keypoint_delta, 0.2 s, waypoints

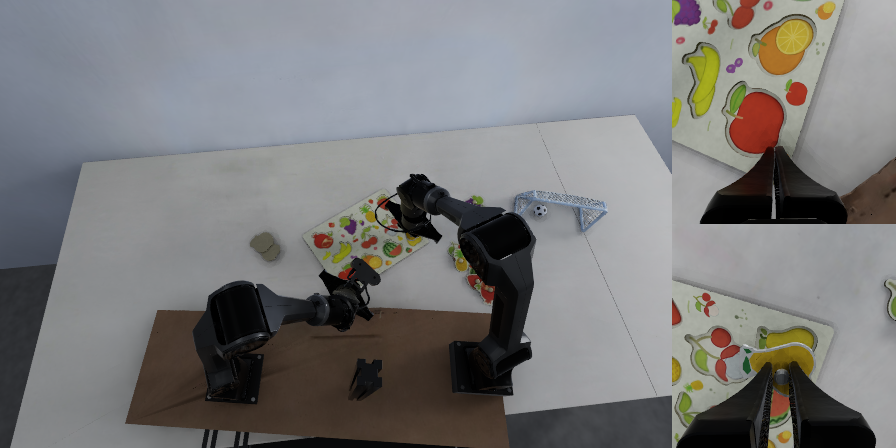R 197 921 451, 10 99 11, 77 -1 -64, 11. L 22 957 297, 7 88 47, 74 27 -62, 0. Camera 976, -1 89 46, 100 1 0

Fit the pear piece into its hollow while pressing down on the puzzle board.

R504514500512500491495500504 L494509497493504495494504495
